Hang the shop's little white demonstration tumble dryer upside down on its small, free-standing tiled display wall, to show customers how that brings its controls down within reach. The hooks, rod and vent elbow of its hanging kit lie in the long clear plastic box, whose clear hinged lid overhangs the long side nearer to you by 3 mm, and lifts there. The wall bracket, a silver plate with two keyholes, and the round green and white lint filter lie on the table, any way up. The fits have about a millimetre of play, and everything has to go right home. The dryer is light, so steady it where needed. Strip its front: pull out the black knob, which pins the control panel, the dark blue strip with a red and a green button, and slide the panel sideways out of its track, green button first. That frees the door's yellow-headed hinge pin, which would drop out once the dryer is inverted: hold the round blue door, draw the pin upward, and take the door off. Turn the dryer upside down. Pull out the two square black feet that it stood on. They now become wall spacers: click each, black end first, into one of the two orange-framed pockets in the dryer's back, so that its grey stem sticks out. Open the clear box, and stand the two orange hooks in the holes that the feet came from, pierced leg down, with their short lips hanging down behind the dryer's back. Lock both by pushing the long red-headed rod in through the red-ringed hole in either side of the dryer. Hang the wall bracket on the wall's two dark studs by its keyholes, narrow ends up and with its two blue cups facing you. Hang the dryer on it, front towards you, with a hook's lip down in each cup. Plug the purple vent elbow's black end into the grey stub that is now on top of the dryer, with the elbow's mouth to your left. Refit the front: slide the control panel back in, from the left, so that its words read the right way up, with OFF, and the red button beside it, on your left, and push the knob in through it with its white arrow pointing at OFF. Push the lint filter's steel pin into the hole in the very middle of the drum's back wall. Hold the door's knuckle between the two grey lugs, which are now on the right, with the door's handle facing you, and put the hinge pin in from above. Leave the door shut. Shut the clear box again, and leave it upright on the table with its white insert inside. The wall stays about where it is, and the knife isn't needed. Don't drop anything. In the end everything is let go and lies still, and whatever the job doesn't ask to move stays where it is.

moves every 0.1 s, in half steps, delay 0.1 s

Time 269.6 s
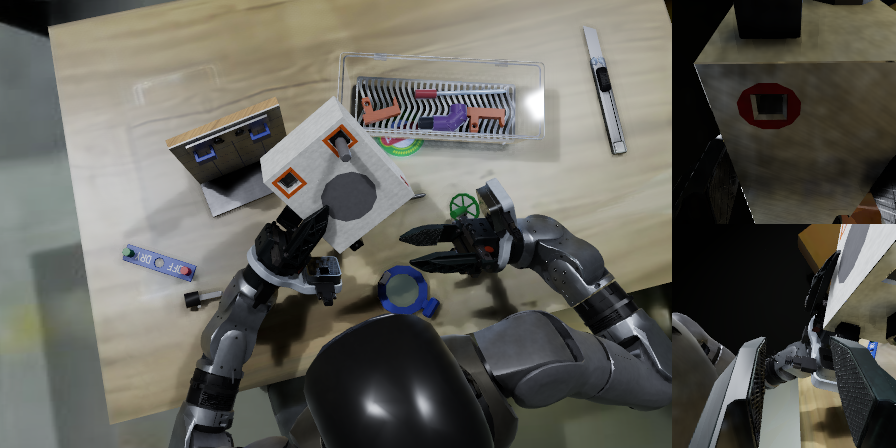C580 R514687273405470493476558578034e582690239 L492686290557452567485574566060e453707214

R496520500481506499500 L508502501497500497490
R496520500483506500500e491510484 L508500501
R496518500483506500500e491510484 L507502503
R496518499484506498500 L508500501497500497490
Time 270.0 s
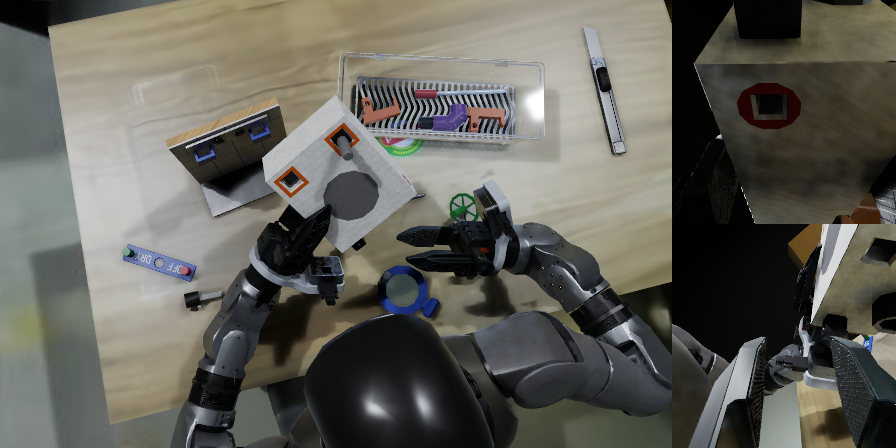C580 R513690275405470500480564574034e581691237 L493686290556452567485574565060e453707214

R497516497485504499500 L506502500
R496514499487504500500 L506502502
R496514499487504500500 L506500500
R494514498487504500500 L506500500
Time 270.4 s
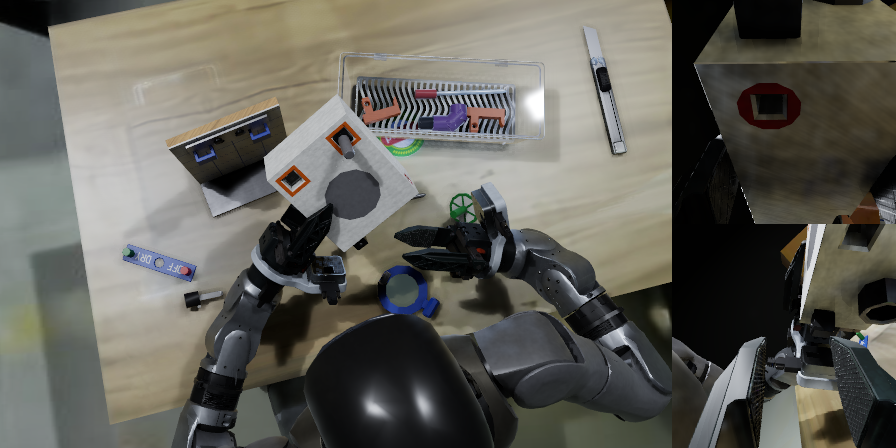C580 R513692275405470505482568572034e579692236 L493686291556452568486575565060e453707215

R494514498487506501500 L506502500497500497490
R494514498487506501500 L508500501
R494514498487506501500 L508500501
R494514498487506500500 L508500501
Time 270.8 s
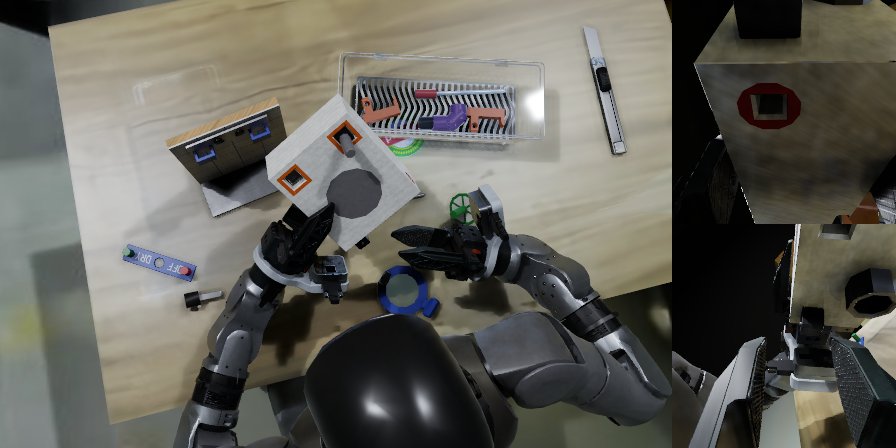C580 R512693276405469510484571569034e578693235 L494686291556452568486575564060e454708215

R496514499487506500500 L506500500
R496512499487504500500 L506500500497500497490
R497510497489502500500 L506500500
R498506495491500501500 L506500500
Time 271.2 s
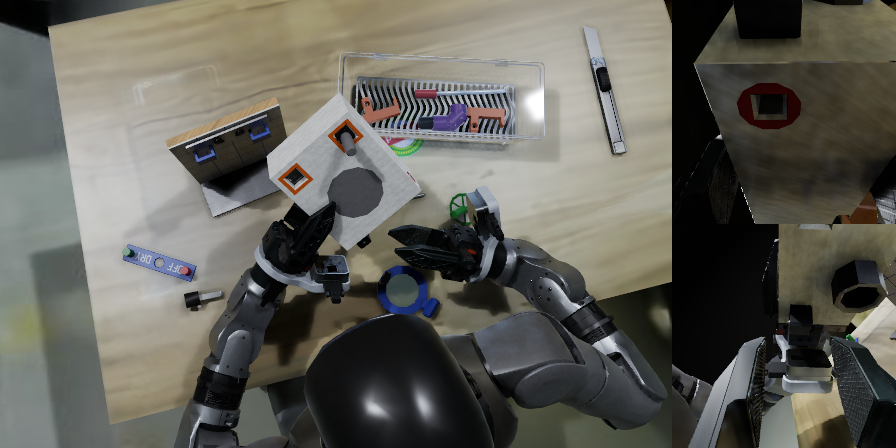C580 R511695277406470515487574566034e577694234 L494686291555453568486576564060e454708215

R500502494493500502500 L504502500
R500502494493500502500 L504502500
R500502494 L504502500
R500502494 L504502500
R500502494 L504502500
R501502492 L504502500
R501500492
R500500494
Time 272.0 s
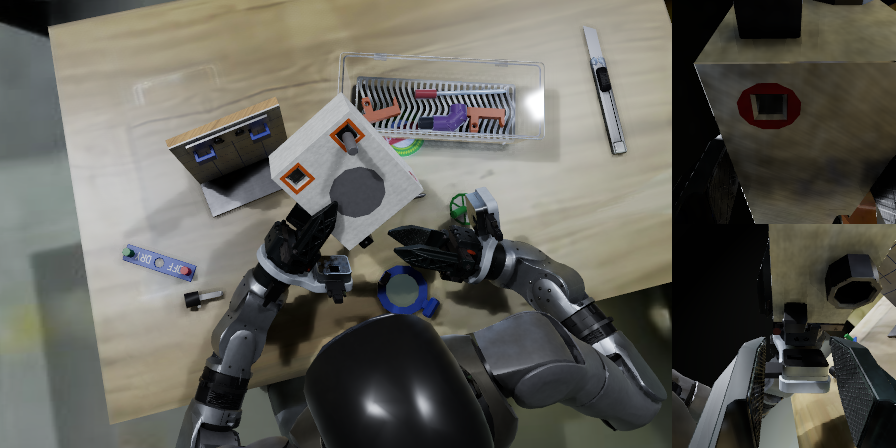C580 R511696277406471516488575565034e577694233 L495686291555452569487576563060e454708215

R498500495
R498500495
R498500493
R500500494
R500498496
R482496496
R472494496497502503500
R466492494494502504500
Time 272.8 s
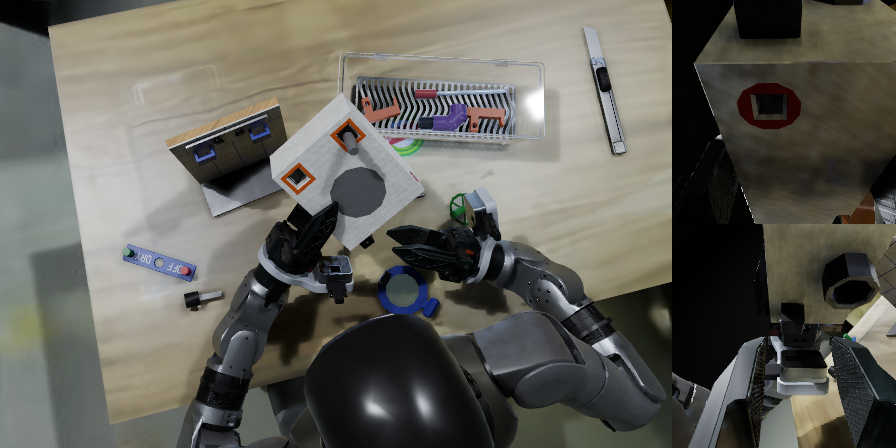C580 R510695278406471517488576564034e577695233 L495686291555453569487577563060e455708215

R471494491495500502500
R475496493
R479496494
R481496493
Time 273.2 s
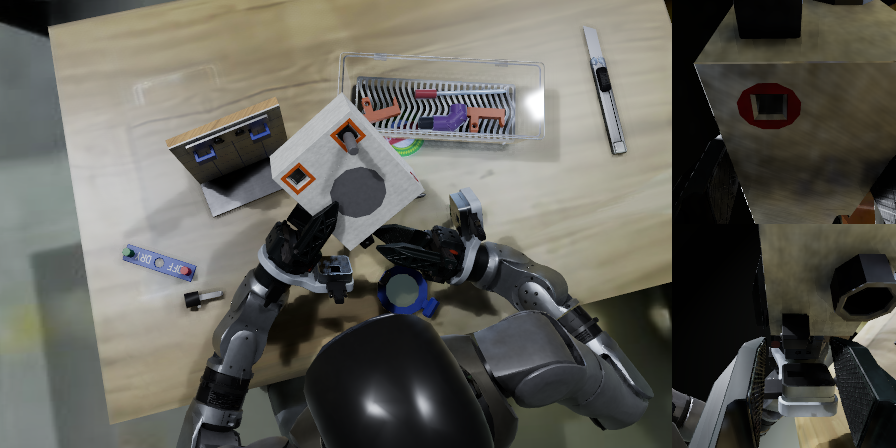C580 R506694278407469519488576563034e575697234 L495686291555452569487577563060e455708215

R483496494
R483496494
R483496494
R486496493
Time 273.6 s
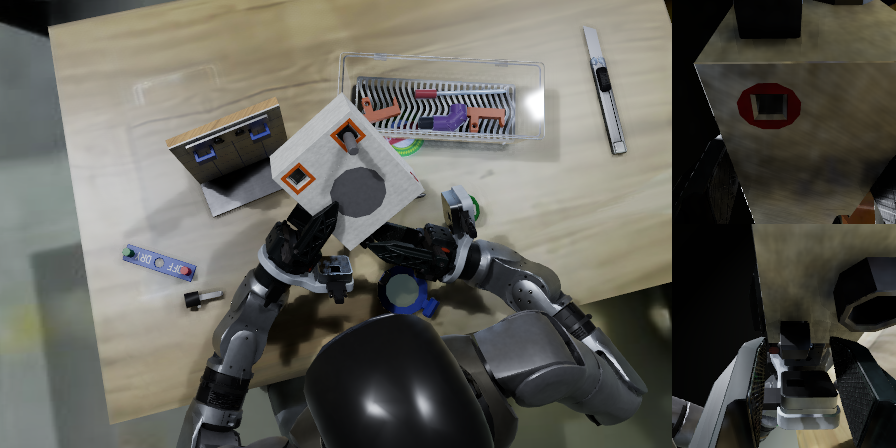C580 R503694279407469519488576563034e574698235 L495686291555452569487577563060e455708215

R490496492
R495498492
R497498490
R497498490
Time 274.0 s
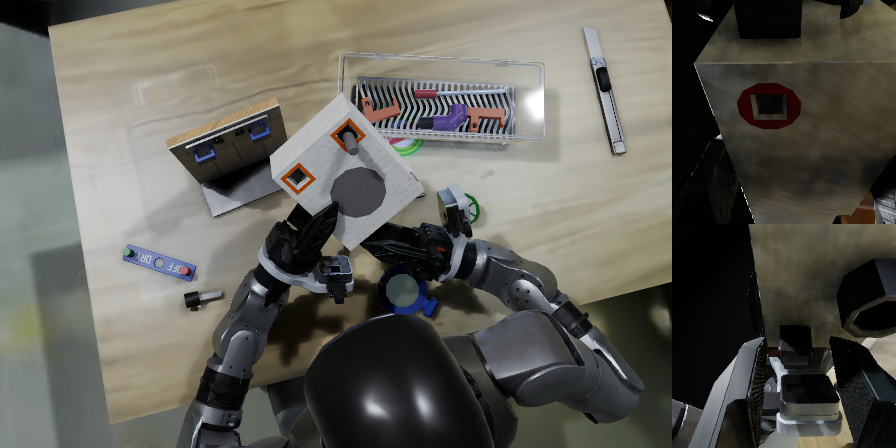C580 R502693279407470519488576563034e573699235 L495686291555452569487577563060e455708215

R497498490
R497500490
R497500490
R496500492
R498500495
R498500495
R498500495
R498500493
R498500493
R498500495
R498502495
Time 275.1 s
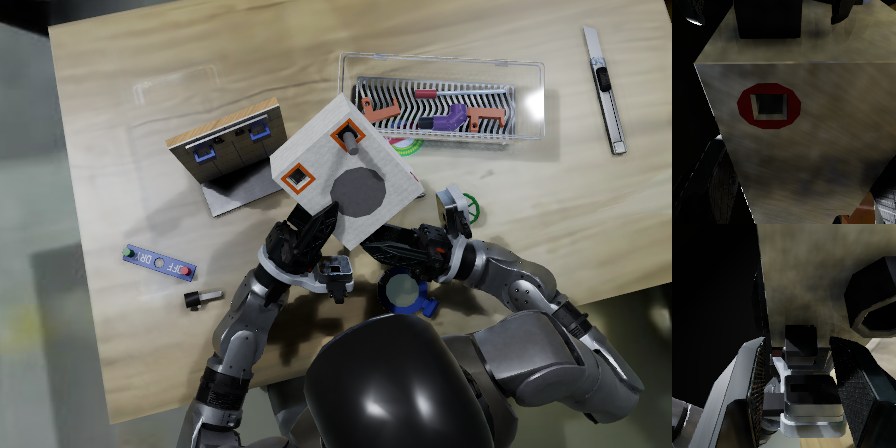C580 R502693278407469518487576563034e573699235 L495686291555452569487577563060e455708215

R498502495
R500502496
R500502496
R500502496498500499466
R498502495500500500466
R498502495500500500480
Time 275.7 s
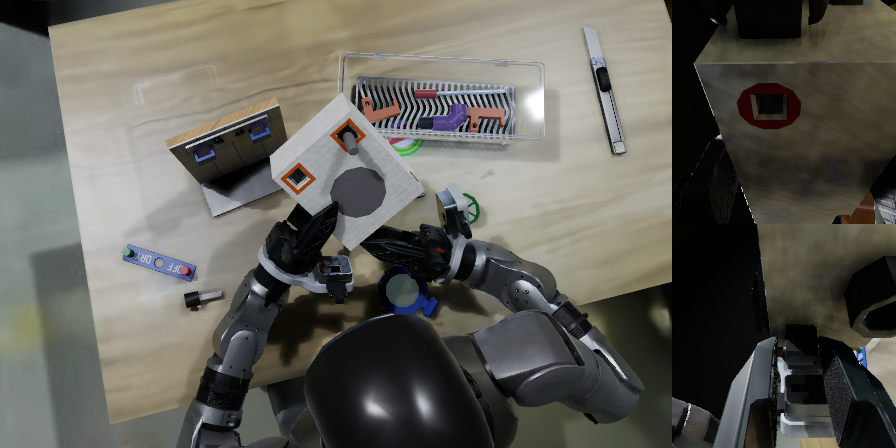C580 R502693278407469519487576563018e573699235 L495686291555452569487577563060e455708215

R498500495499498502486
R500500496499498502486
R500500496497498501486
R500500496
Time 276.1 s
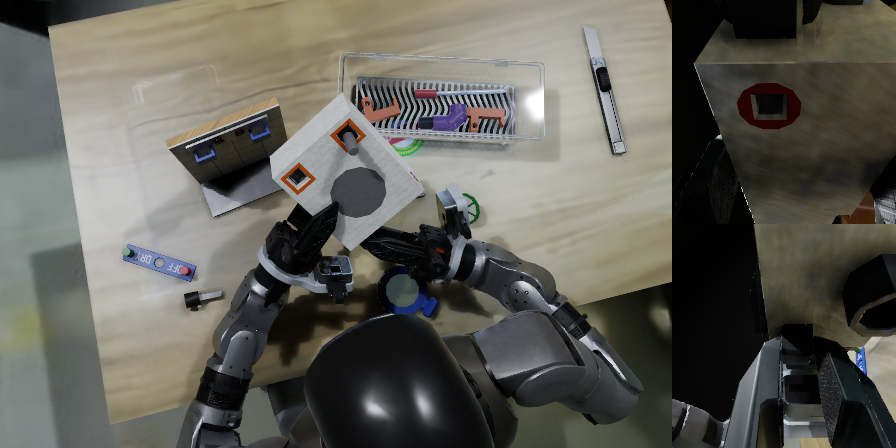C580 R502693278407469519487576563015e573699235 L495686291555452569487577563060e455708215

R500500496
R500500496
R500500496
R500500496
R498500495
R500500496
R500500496
R500500496
R500500496
R500500496
R499500497
R499500497
hold
R505504491
R511510487
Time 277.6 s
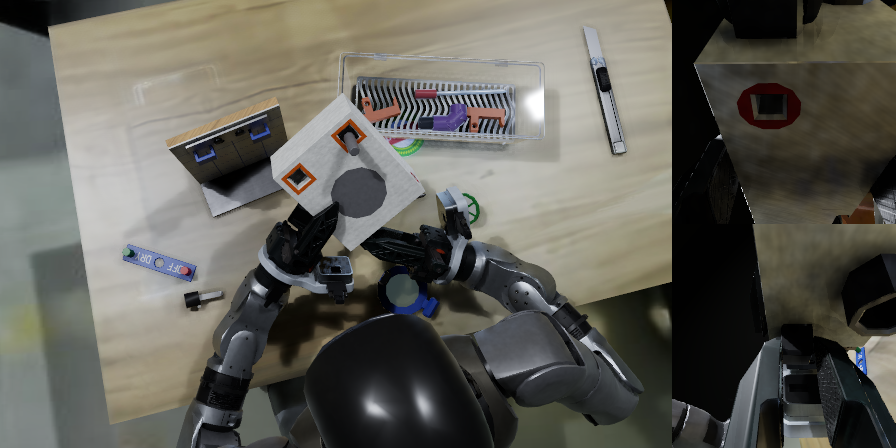C580 R502693278407469519487577563015e573699234 L495686291555453569487577563060e455708215

R518516481
R520518482
R517518483
R511512489
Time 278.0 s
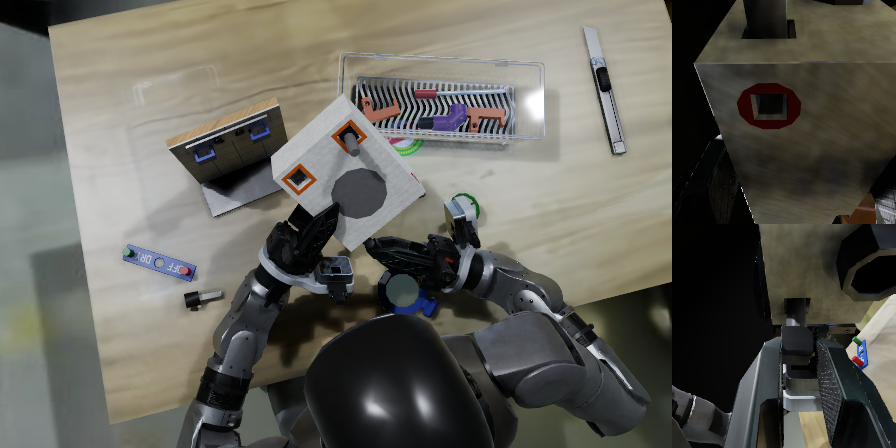C580 R505696275407469519487578562015e574697231 L495686291555452568488576563060e455708215

R510510491
R510510491
R510510491
R509510493
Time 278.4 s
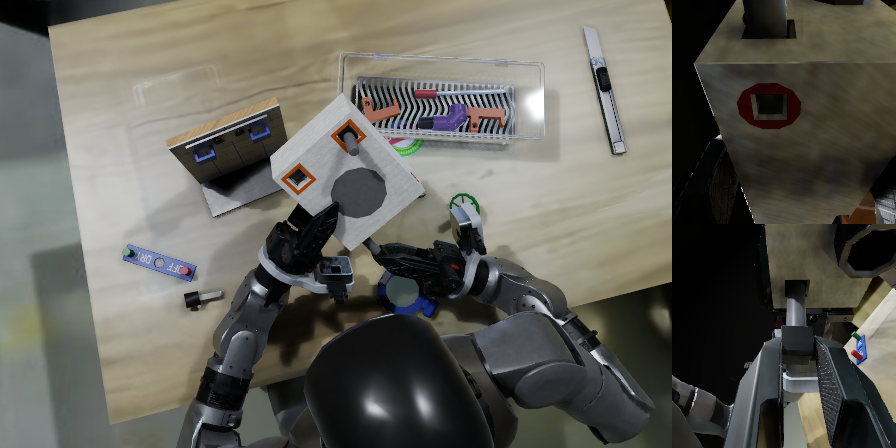C580 R507697273407469518486577562015e574696230 L495686291555452569487577563060e455708215

R510512497
R510512497
R508512496
R504508500
